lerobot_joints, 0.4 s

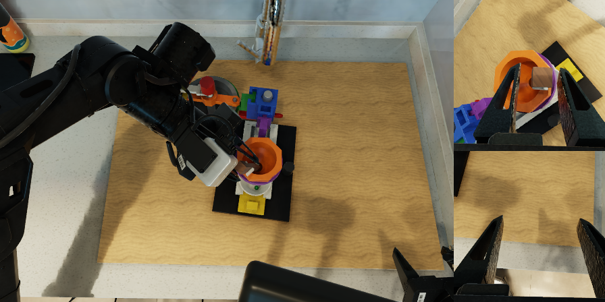R joints 41 68 -32 -17 -26 2, 306 -195 175, 70 21 -68, 30 -95 1, 63. L joints -25 105 -109 56 -38 104, 362 85 209, -10 -77 -63, -79 45 -42, 29. Camera 194 62 706, 34 10 -93, 27 -96 0
{"right_j1.pos": 40.8, "right_j2.pos": 68.4, "right_j3.pos": -31.9, "right_j4.pos": -16.6, "right_j5.pos": -25.8, "right_j6.pos": 1.7, "right_grip.pos": 68, "left_j1.pos": -24.9, "left_j2.pos": 104.7, "left_j3.pos": -109.0, "left_j4.pos": 56.3, "left_j5.pos": -38.3, "left_j6.pos": 103.8, "left_grip.pos": 31}

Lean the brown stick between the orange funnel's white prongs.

{"right_j1.pos": 40.8, "right_j2.pos": 68.4, "right_j3.pos": -31.9, "right_j4.pos": -16.6, "right_j5.pos": -25.8, "right_j6.pos": 1.7, "right_grip.pos": 69, "left_j1.pos": -25.0, "left_j2.pos": 104.1, "left_j3.pos": -108.8, "left_j4.pos": 56.2, "left_j5.pos": -38.6, "left_j6.pos": 103.9, "left_grip.pos": 33}
